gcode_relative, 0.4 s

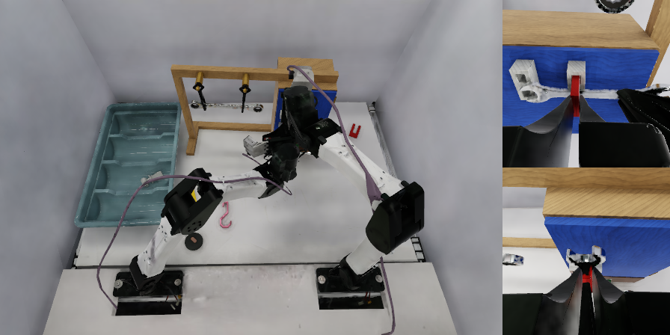R 451 -132 298, 94 -2 -35, -2 -100 0, 11. L 438 -123 235, 99 12 -1, 0 3 100, 8. Camera -167 10 942, 53 -2 -85, -2 -100 1

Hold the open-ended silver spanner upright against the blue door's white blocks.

T1 G91 G1 X1.9 Y-1.4 Z1.6 A0.3 B-0.5 C-0.2 S0.0
T2 G91 G1 X-2.3 Y0.4 Z-0.8 A0.4 B0.4 C0.4 S21.3
